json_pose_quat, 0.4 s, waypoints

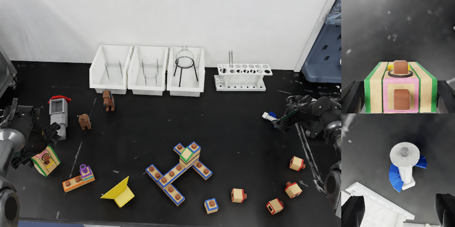R 595 -353 81, 58 17 -79, -66 67 -34, 65. L 375 442 107, 11 24 -96, 89 -46 -1, 63. Camera -1 24 766, 65 3 -76, 5 -100 0
{"right": {"position": [0.595, -0.353, 0.081], "rotation": [0.318, -0.403, 0.857, -0.049], "gripper": 0.065}, "left": {"position": [0.375, 0.442, 0.107], "rotation": [0.074, -0.847, -0.514, -0.112], "gripper": 0.063}}

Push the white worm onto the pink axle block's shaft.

{"right": {"position": [0.604, -0.356, 0.073], "rotation": [0.322, -0.374, 0.869, -0.037], "gripper": 0.064}, "left": {"gripper": 0.022}}
